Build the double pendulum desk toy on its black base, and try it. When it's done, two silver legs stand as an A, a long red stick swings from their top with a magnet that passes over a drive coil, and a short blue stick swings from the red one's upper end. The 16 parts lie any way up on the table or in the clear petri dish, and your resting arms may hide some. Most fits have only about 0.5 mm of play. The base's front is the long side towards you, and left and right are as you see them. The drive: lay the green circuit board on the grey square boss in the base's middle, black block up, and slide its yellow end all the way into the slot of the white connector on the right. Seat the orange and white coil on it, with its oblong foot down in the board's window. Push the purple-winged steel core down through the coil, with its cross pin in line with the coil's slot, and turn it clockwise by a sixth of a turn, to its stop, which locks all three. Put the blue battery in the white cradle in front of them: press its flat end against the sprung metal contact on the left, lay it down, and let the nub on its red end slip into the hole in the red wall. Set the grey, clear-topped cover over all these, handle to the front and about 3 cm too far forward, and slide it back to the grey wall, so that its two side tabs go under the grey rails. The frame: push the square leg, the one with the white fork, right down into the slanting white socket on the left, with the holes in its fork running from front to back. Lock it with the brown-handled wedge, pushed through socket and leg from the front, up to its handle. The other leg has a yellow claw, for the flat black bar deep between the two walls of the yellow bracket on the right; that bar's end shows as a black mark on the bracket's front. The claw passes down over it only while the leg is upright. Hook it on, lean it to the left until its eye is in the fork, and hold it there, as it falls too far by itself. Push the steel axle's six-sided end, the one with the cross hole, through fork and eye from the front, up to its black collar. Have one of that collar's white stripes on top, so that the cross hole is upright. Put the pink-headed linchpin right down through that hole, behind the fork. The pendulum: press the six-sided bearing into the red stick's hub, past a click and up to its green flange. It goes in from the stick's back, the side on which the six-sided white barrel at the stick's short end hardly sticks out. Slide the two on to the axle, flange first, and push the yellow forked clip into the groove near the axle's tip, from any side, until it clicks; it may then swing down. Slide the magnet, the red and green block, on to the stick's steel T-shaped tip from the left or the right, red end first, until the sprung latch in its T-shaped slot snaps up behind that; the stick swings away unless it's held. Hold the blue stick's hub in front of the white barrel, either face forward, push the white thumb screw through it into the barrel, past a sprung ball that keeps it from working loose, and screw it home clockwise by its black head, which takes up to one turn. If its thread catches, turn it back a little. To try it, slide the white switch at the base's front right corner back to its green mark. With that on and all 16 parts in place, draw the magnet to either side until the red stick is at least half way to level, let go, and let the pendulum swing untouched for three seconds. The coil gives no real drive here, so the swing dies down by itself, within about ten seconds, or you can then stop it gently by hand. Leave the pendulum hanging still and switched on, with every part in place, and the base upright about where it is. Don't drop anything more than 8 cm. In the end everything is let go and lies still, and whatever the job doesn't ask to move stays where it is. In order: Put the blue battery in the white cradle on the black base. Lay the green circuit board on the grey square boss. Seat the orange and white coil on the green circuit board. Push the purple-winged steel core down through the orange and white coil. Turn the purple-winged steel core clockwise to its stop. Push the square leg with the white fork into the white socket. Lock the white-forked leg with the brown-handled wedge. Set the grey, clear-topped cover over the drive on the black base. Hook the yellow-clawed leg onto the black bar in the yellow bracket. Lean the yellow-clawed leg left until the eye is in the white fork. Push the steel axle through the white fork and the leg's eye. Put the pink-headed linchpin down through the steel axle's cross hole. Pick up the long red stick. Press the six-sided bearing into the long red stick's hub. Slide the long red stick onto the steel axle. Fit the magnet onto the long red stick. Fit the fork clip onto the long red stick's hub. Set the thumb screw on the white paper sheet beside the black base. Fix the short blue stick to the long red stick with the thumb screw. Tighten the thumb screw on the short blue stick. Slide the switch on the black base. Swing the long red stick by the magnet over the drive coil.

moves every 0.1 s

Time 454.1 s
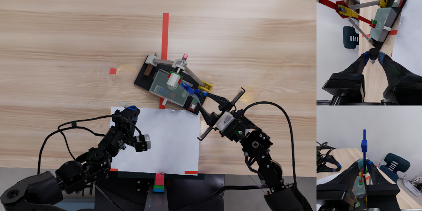C585 R517724282422495563562476575005e579720199 L481767272546552572503580440022e416714212

R481490488506495501495 L504488497511512500490
R486492491504497502495 L502487497511513502490
R495496497 L502487498511514503490
L503485499511514503490e495493496
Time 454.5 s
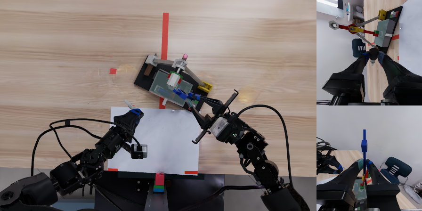C585 R513722279420491559559474576005e579721199 L484762270558543569492587452022e414712211

L502484500511514503490e496493496
L502485500510514504490
L502486499510514505490
L502484501511514504490
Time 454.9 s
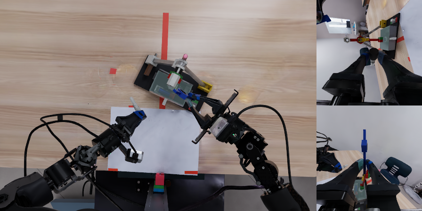C585 R513722279420490560560474576005e579721199 L487756269573535559478593471022e412708211

L502483501511514504490
L502483502511514505490
L503482503511514506490
L503482503510514507490
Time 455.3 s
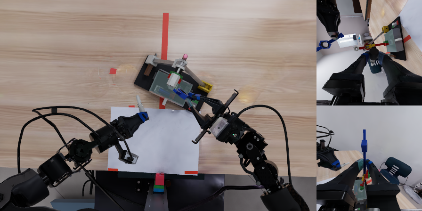C585 R513722279420490560560474576005e579721199 L489750268582533546467594491022e411705212

L503482502510514508490
L504481501509514509490
L505480501509513510490
L505479501509513510490
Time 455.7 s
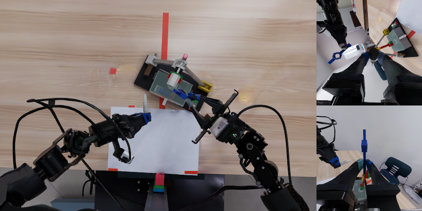C585 R513722279420490560560474576005e579721199 L491744267585539534456589507022e411703214

L505480500509514509490
L504481501509514510490
L505481501509513510490
L508478501508512510490
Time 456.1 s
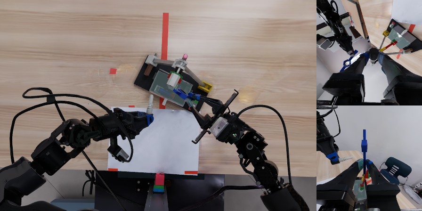C585 R513722279420490560560474576005e579721199 L493737266583552520445578528022e411701219

L509478500508512511490
L508478500508512512490
L508479499507511513490
L508478500507510514490
